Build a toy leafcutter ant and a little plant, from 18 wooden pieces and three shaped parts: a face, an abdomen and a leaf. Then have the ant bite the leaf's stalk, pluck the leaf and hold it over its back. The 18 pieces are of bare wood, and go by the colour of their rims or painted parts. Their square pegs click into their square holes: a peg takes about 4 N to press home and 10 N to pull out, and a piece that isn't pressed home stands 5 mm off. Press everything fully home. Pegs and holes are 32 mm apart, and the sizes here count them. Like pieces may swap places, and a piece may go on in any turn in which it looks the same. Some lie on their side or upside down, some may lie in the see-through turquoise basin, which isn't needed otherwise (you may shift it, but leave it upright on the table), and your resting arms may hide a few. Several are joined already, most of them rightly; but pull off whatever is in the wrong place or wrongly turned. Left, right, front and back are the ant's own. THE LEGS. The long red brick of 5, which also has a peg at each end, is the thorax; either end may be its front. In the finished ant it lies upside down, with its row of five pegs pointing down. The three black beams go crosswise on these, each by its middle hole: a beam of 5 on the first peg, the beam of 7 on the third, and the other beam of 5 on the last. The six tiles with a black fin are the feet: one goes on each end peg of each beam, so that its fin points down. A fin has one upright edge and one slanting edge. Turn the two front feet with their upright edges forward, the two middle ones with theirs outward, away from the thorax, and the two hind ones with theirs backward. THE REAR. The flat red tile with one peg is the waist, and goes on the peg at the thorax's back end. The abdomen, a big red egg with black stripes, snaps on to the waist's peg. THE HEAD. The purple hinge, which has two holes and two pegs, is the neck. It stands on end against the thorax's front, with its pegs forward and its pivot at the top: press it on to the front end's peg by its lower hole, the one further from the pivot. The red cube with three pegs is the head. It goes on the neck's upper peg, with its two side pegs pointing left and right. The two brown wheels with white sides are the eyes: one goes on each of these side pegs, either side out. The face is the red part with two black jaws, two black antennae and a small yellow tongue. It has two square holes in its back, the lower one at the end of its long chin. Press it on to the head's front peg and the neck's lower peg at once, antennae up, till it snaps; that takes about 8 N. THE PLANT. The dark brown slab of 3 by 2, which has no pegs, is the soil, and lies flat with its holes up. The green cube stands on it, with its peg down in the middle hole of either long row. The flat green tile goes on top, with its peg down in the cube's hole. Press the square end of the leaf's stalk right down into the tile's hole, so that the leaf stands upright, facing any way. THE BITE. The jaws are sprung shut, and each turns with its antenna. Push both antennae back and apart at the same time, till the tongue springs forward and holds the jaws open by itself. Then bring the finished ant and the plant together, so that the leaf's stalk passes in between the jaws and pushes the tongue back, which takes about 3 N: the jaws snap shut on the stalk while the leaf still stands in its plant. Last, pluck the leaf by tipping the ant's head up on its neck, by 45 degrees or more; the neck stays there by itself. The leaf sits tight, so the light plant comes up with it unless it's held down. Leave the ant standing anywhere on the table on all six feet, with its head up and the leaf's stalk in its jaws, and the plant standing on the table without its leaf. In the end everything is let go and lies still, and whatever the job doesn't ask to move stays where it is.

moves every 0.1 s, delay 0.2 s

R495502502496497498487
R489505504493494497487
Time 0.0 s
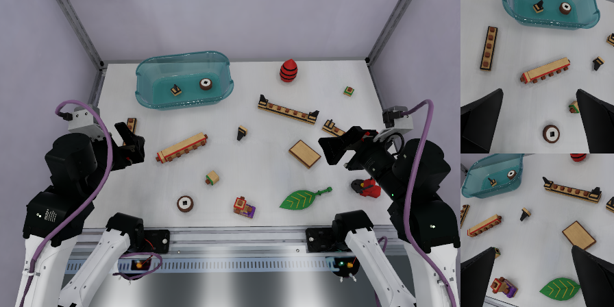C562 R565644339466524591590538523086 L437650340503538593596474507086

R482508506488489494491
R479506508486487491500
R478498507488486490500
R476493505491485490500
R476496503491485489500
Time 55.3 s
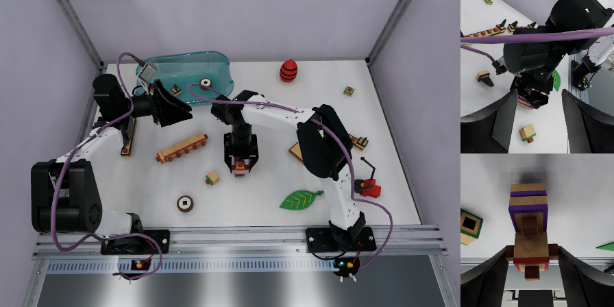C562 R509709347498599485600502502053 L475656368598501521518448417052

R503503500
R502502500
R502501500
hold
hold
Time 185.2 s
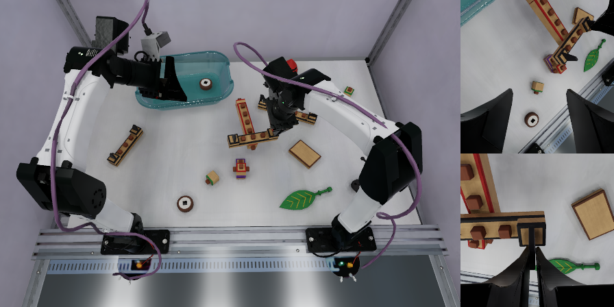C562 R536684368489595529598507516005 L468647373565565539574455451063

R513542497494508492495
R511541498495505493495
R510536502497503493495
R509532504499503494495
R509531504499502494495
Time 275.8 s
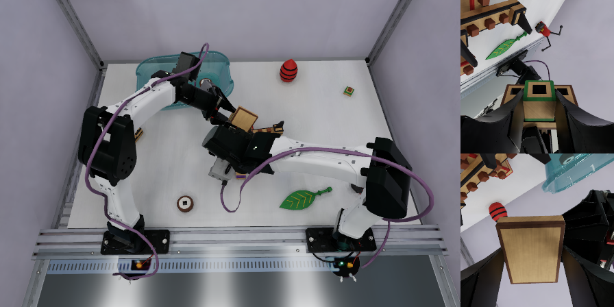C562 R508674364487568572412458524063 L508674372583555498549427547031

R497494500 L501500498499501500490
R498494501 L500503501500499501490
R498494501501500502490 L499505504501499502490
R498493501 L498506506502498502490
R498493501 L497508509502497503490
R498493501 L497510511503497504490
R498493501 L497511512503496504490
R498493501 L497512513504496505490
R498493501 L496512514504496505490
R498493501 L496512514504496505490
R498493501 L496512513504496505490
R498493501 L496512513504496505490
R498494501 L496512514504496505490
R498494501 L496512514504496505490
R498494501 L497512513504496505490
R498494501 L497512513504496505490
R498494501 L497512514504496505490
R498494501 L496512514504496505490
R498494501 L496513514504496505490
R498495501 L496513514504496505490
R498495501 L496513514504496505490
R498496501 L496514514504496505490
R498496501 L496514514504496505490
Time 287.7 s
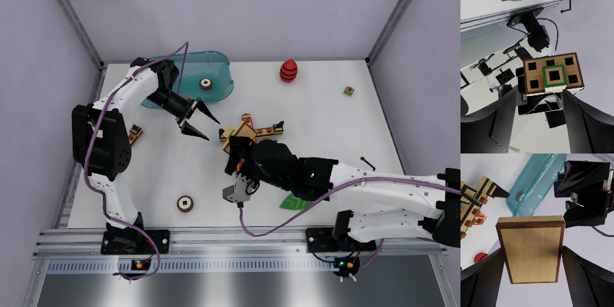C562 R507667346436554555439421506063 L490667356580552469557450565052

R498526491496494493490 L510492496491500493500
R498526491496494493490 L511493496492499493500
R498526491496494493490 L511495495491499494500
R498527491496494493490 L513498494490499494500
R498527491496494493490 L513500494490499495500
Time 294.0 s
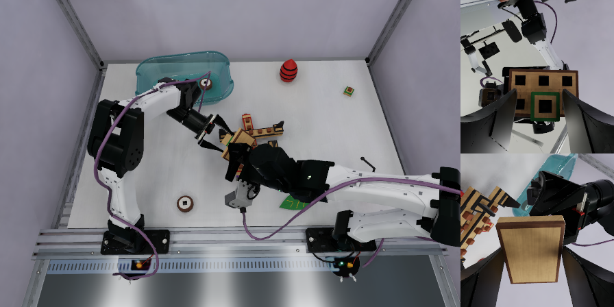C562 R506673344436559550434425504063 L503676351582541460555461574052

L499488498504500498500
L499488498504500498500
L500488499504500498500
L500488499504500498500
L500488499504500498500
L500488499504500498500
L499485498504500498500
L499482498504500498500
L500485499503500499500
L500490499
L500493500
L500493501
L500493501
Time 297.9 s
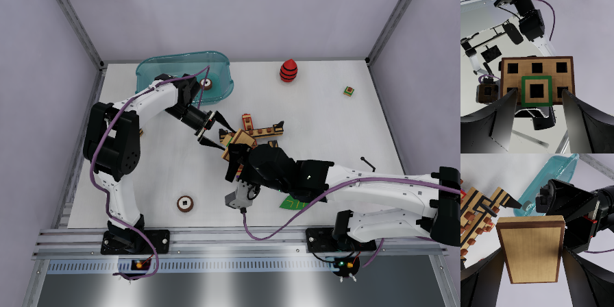C562 R507674344437559550434425505063 L503672351583541462554456572052

L499505498
L499505498
L499505498
L499505498
L499504498
L499503499
L499502500
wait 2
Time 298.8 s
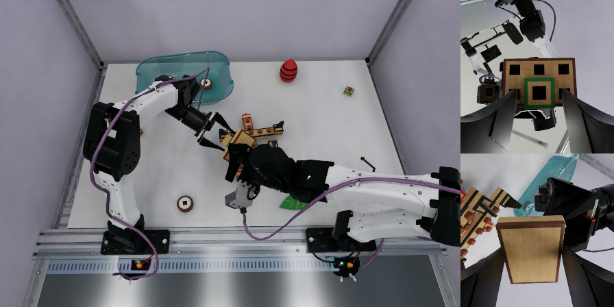C562 R507674344436559550434425505063 L503672351583541462554457572052

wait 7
L500502500499500500466
L500502500499500500466
L500502500499500500475
L500502500500500500488
L500502500500500500488
L500502500500500500488
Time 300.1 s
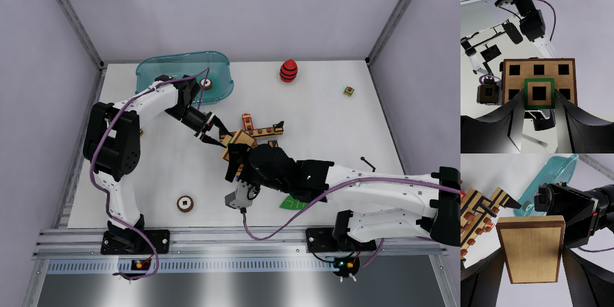C562 R506674344436559550434425504063 L503672351583541462554457572031

R500500500500500500521
R500500500500500500521
R500500500500500500519
hold
R501502499
R501502499
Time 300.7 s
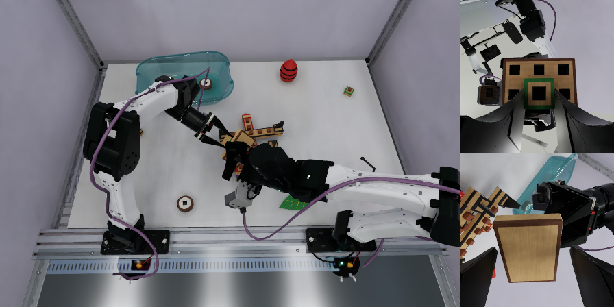C562 R506673344436559550434425504083 L503673351583541462554458573031

R501502499
R509490495500500501500
R516478490501501503500
R520471488501501504500
R523462486501501503500
R525461488
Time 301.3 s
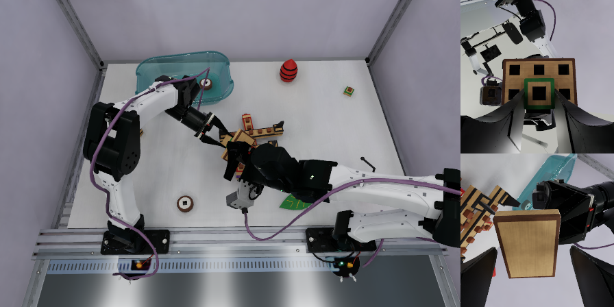C562 R508669342434557549436423503083 L503673351583541462554457572031

R523473490498502498500
R519474493497502496500 L498494501504501501490
R515475496496503494500 L496487502509502502490
R510482497497503494500 L496487502510502502490
R508480498496503493500 L493476503517503504490
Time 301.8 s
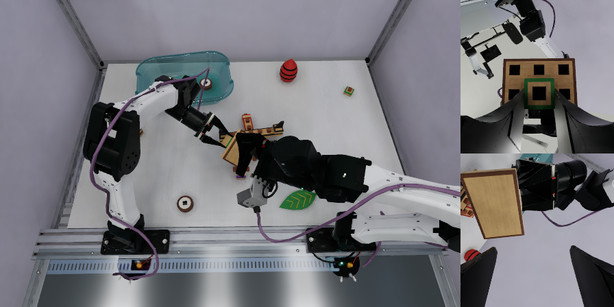C562 R513650339431552550440420501083 L503673351582542462555457572031

R509484498496502491500 L490467504523503505490
R509491499496502491500 L488462504526503504490
R509498499497503494500 L487460502527502503490
R510511499497503494500 L487466501525502502490
R508515499497503494500 L487471503523501503490
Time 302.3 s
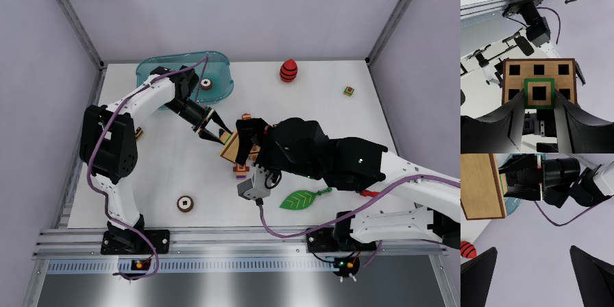C562 R513640339433555549437422501083 L501665351579553469559446560031

R506511500497502496500 L484484505524502505490
R505510500498502497500 L481493506526502507490
R505509500498502498500 L479502509529502508490
R504508500498502498500 L478508512531502509490
R504508500498502498500 L478515516532502509490
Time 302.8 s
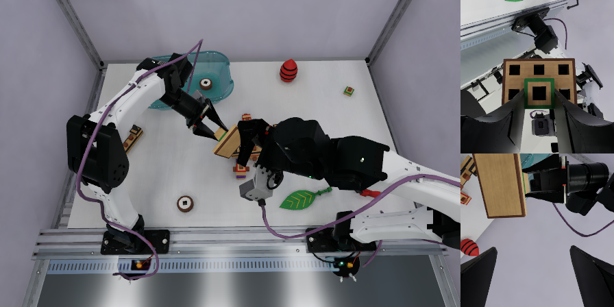C562 R514641339434557549435424502083 L497663352575562478564440548031

R504508500498502498500 L478519521533501510490
R504508500498502498500 L477518525533501510490
R505508500498502498500 L477515528534500511490
R505508500498502498500 L476512531535500511490
R504508500498502498500 L476510532535500512490
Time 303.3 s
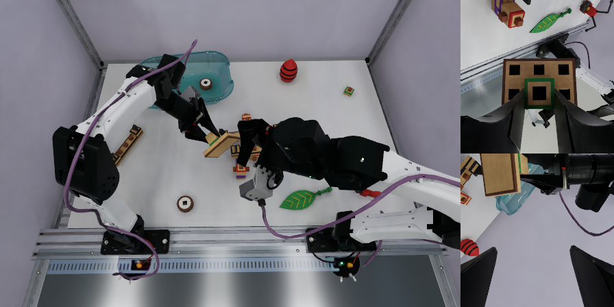C562 R514641339434557549435424502083 L490671354567574495572437528031

R504507500498502498500 L474508534535499512490
R504507500498502498500 L474506536535499513490
R504507501498502498500 L472504538535498513490
R504506501498502499500 L471501539535497514490
R503506501 L470498540535497514490
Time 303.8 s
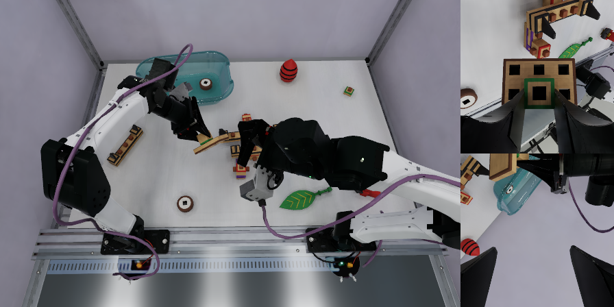C562 R514642339435558549435424502083 L482677360557581517581442509031

R503506500 L469495541535496515490
R502506499 L468492542535495515490
R502506499 L466489542535494515490
R502506500 L464486542535493516490
R503506500 L463482542535492516490
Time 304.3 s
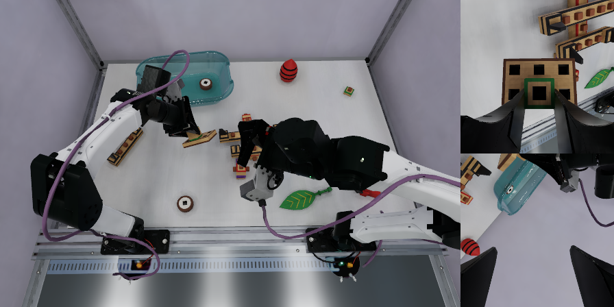C562 R514642339435558549435424502083 L473682367543581540589455496031

R503506500 L463483542535491517490
R503506500 L462485543534490517490
R503506500 L461495542533489517490
R503506500 L460502543532489517490
R503506500 L468497538527490513490
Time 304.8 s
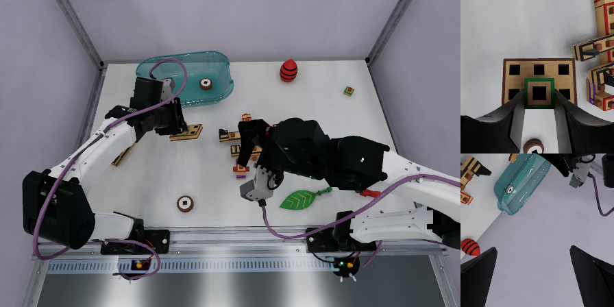C562 R514642339435558549435424502083 L461687374525573564597476491031

R503506500 L471498536526490512490
R503506500 L474498535526490510490
R502506500 L473506531524490511490
R503506500 L471512525522490510490
R503506500 L472509525522490510490
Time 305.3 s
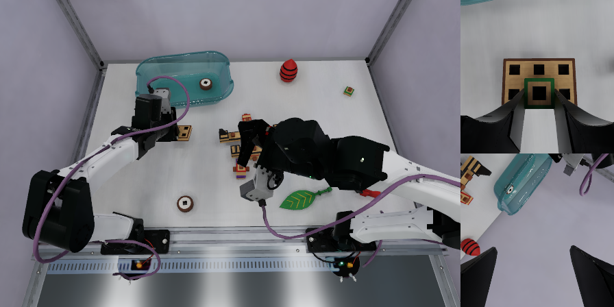C562 R514642339435558549435424502083 L453698377513567574599489493031

R502506499 L474503524522490508490
R502506499 L481497525521492506490
R503506500 L486491526519493503490
R503506501 L489489525517494502490
R503506500 L490492521514494502490
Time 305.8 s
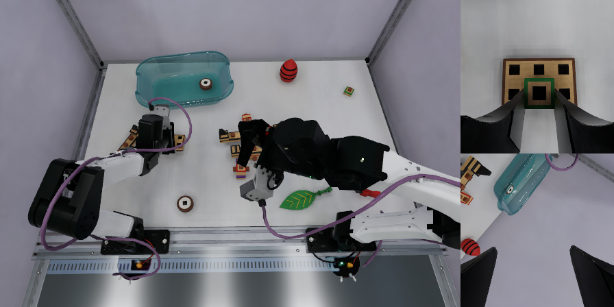C562 R514642339435558549435424502083 L448710378505559580600497496031

R502506500 L490494517511494502490
R502506499 L490497513509494502490
R503506500 L490499510507494502490
R503506500 L490501507506494502490
R503506500 L490504506504495502490
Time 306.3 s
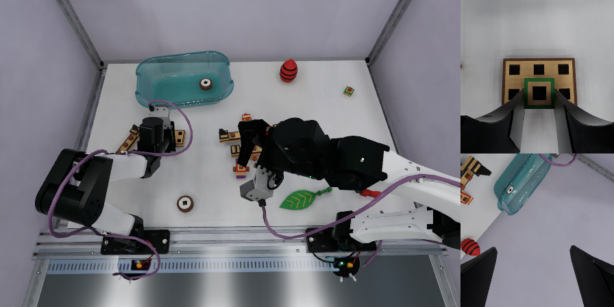C562 R514642339435558549435424502083 L448711382504553585600498497031

R503506500 L490504504503495502490
R502506500 L490504503502495502490
R503506500 L490503501501495502490
R502506500 L490503500500495502490
R502506500 L490503500500495502490
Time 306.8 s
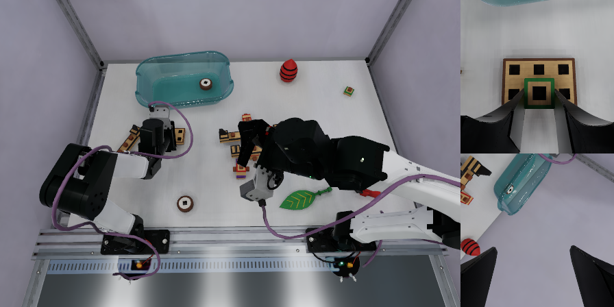C562 R514642339435558549435424502083 L448711383503550587600498497031

R503506500 L490503500500495502490
R502506500 L490503500500495502490
R502506500 L490503500500495502490
R502506499 L490503500500495502490
R502506500 L490503499500496502490
R502506500 L491503499500496502490
R503506500 L492503499499497502490
R502506500 L492503499499497502490
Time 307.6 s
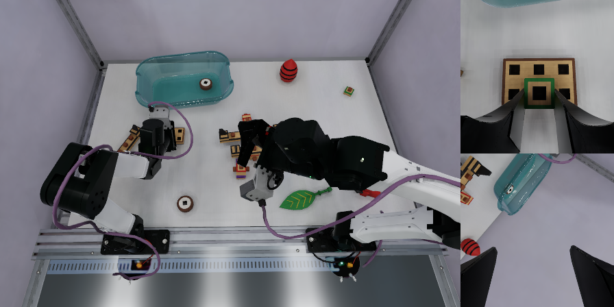C562 R514642339435558549435424502083 L447711383503549587600498498031

R503506500 L492503498499497502490
R503506500 L492503498499497502490
R503506500 L492503498499497502490
R502506499 L492503498499497502490
R502506499 L493503498499497502490
R502506499 L494503498499497501490
R503506500 L495503499
R503506501 L495503499
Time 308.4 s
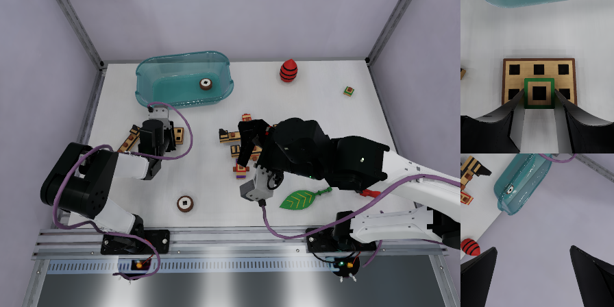C562 R514642339435558549435424502083 L446711383501549587600499500031

R503506501 L495503499
R503506500 L495503499
R502506499 L495503499
R502506499 L496503498
R503506500 L496503498
R503506501 L497503498
R503506500 L498503498
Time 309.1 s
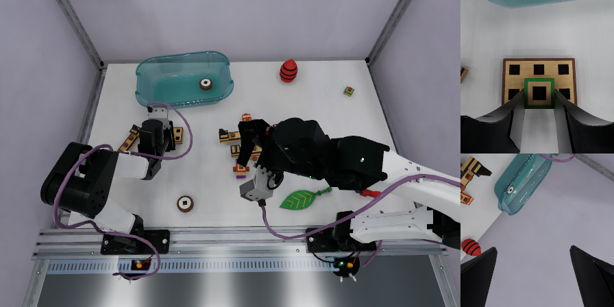C562 R514642339435558549435424503083 L446711383500549587600499501031

R502506500 L498503498
R502506499 L499501499499500500490
R502506500 L500500500500500500490
R502506500 L501500500500500500522
R503506500 L501500500500500500522
R503506500 L501500500500501500519
R502506500 L504495502
R502506500 L505495502501502499500
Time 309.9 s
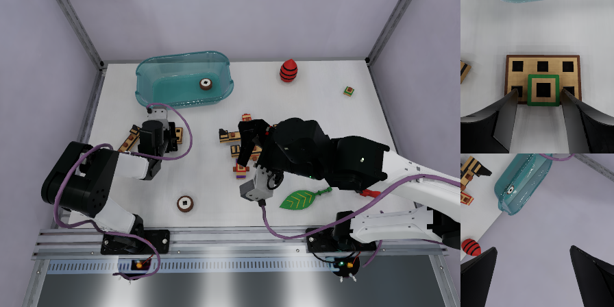C562 R514642339435558549435424503083 L444712383498550587600500502051

R502506500 L506495502501502498500
R503506500 L506495502502502498500
R503506507496506500468 L505486491
R504506514494510501468 L504477479501502499500
R503506513494509501477 L504477480
R505503522493514503500 L507468483502502498500
